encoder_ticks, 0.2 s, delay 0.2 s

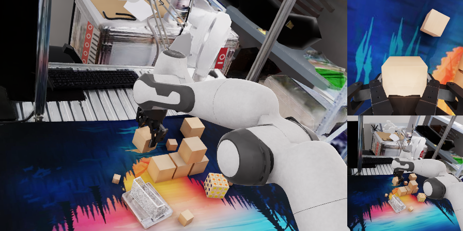R joints 0 66 -1 -55 1 121 27, 780 -8 42, -1 0 -100, -96 -29 1, 57. Camera -23 490 822, 67 -48 -57, -38 -88 29
2047,2803,2036,1425,2063,3420,2354,57

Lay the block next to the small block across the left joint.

2051,2715,2035,1335,2063,3424,2363,17
